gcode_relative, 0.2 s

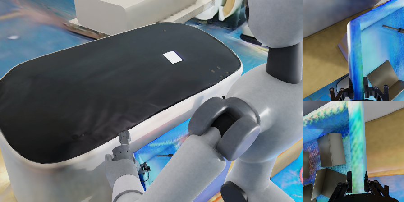R 341 -438 708, 49 24 -84, -18 -92 -36, 18. L 358 185 708, 26 -45 -86, -42 -85 32, 17. Camera -255 632 1640, 62 -51 -59, -63 -78 1

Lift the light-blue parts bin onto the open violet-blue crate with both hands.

T1 G91 G1 X0.4 Y0.0 Z-14.8 A-0.2 B0.3 C-0.1 S0.0
T2 G91 G1 X-0.3 Y0.4 Z-14.2 A0.3 B0.0 C0.1 S0.0
